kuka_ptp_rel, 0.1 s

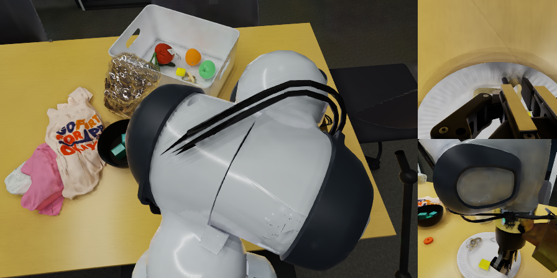R joints -15 2 -26 -146 4 148 -123, 340 -299 33, 0 0 -100, -98 21 0, 20. Camera -7 -8 820, 47 -9 -88, -19 -98 0

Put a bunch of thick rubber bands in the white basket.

PTP_REL {A1 0.08, A2 -1.38, A3 -0.25, A4 0.15, A5 -1.23, A6 -1.25, A7 0.98}
GRIP(0.2)
